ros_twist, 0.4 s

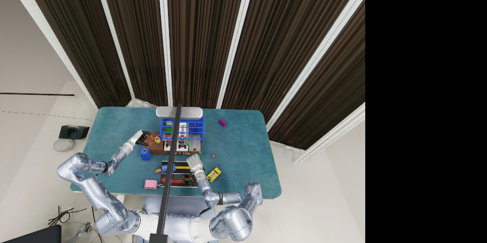R 367 -89 102, 4 12 -99, 85 51 10, 56, tips -25 89 117, -39 134 135, -34 77 77, -48 82 64, -65 80 58. L 454 176 251, 1 -93 -36, 100 3 -5, 22, tips -6 100 113, 12 117 145, 13 82 72, 32 78 72, 49 80 66. Camera -93 -35 1273, 56 3 -82, 5 -100 0

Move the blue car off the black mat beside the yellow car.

right_twist: {linear: {x: 0.023, y: 0.129, z: -0.005}, angular: {x: 0.55, y: 0.35, z: -0.24}}
right_gripper: {position: 0.062}
right_thumb: {thumb_x: 0.000, thumb_y: 0.000, thumb_z: 0.000}
right_index: {index_x: 0.000, index_y: 0.000, index_z: 0.000}
right_middle: {middle_x: 0.000, middle_y: 0.000, middle_z: 0.000}
right_ring: {ring_x: 0.000, ring_y: 0.000, ring_z: 0.000}
right_little: {little_x: 0.000, little_y: 0.000, little_z: 0.000}
left_twist: {linear: {x: 0.000, y: 0.000, z: 0.000}, angular: {x: 0.00, y: 0.00, z: 0.00}}
left_gripper: {position: 0.029}
left_thumb: {thumb_x: 0.000, thumb_y: 0.000, thumb_z: 0.000}
left_index: {index_x: 0.000, index_y: 0.000, index_z: 0.000}
left_middle: {middle_x: 0.000, middle_y: 0.000, middle_z: 0.000}
left_ring: {ring_x: 0.000, ring_y: 0.000, ring_z: 0.000}
left_little: {little_x: 0.000, little_y: 0.000, little_z: 0.000}
